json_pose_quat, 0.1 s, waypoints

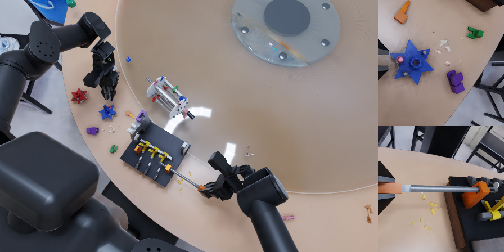R 222 -257 110, -45 48 -75, 86 0 -52, 14. L 353 310 65, -47 -16 -87, -31 95 -1, 14. Camera 162 -221 1010, 26 16 -95, 52 -85 0
{"right": {"position": [0.222, -0.257, 0.110], "rotation": [0.350, -0.707, -0.614, 0.016], "gripper": 0.014}, "left": {"position": [0.353, 0.310, 0.065], "rotation": [0.252, 0.150, -0.955, 0.044], "gripper": 0.014}}

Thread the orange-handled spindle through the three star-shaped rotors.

{"right": {"position": [0.224, -0.265, 0.112], "rotation": [0.351, -0.705, -0.617, 0.010], "gripper": 0.000}, "left": {"rotation": [0.253, 0.148, -0.955, 0.044]}}
